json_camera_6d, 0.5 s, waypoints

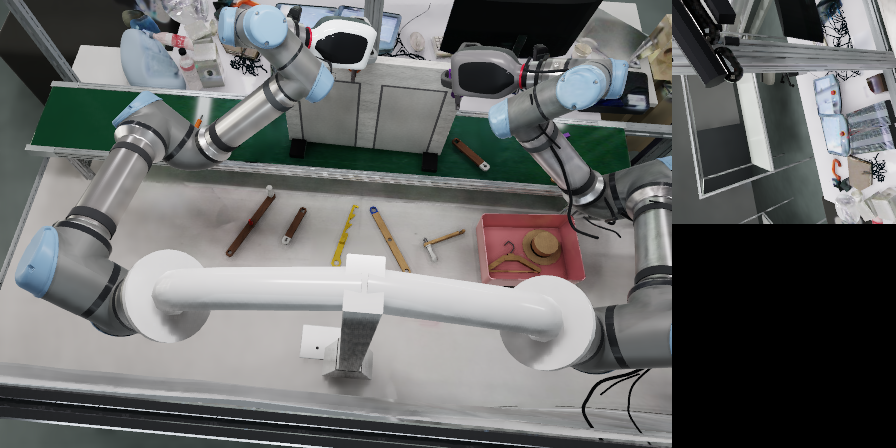R 326 -383 1228, 5 -11 99, -99 -11 4, 69, tips -32 89 207, -30 171 207, -24 122 123, -46 121 109, -64 115 91. L 51 -457 1242, 9 -12 99, 99 14 -7, 69, tips 38 88 203, 33 171 203, 26 121 119, 47 120 105, 66 113 87. Camera 1623, 0 -40 -92
{"right": {"position": [0.326, -0.383, 1.228], "rotation": [-0.103, 0.988, 0.111, -0.993, -0.108, 0.038], "gripper": 0.069, "thumb": [-0.032, 0.089, 0.207], "index": [-0.030, 0.171, 0.207], "middle": [-0.024, 0.122, 0.123], "ring": [-0.046, 0.121, 0.109], "little": [-0.064, 0.115, 0.091]}, "left": {"position": [0.051, -0.457, 1.242], "rotation": [0.127, -0.983, -0.134, 0.988, 0.138, -0.071], "gripper": 0.069, "thumb": [0.038, 0.088, 0.203], "index": [0.033, 0.171, 0.203], "middle": [0.026, 0.121, 0.119], "ring": [0.047, 0.120, 0.105], "little": [0.066, 0.113, 0.087]}}

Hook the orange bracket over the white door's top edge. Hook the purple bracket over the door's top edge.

{"right": {"position": [0.326, -0.383, 1.228], "rotation": [-0.104, 0.988, 0.110, -0.993, -0.108, 0.038], "gripper": 0.022, "thumb": [-0.032, 0.089, 0.207], "index": [-0.030, 0.172, 0.207], "middle": [-0.024, 0.122, 0.123], "ring": [-0.046, 0.121, 0.109], "little": [-0.064, 0.115, 0.091]}, "left": {"position": [0.051, -0.448, 1.261], "rotation": [0.128, -0.983, -0.128, 0.988, 0.138, -0.070], "gripper": 0.023, "thumb": [0.038, 0.088, 0.203], "index": [0.033, 0.171, 0.203], "middle": [0.026, 0.121, 0.119], "ring": [0.047, 0.120, 0.105], "little": [0.066, 0.113, 0.087]}}
